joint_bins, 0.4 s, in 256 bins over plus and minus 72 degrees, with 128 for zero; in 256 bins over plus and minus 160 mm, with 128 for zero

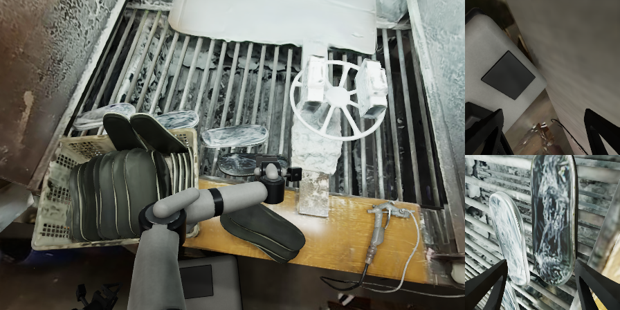R joints -52 -29 114 -85 -12 60 6, 497 -372 94, 52 -7 -85, -84 12 -53, 62. L joints 9 60 -66 -76 119 -6 -23, 146 233 -183, 42 -41 -81, 66 -47 58, 74. Torso joints 685. Base. Camera 220 -254 939, 37 -2 -93, -11 -99 -2

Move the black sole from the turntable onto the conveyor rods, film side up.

117 124 134 117 118 134 126 175 128 128 128 128 128 128 128 209 128 128 128 128
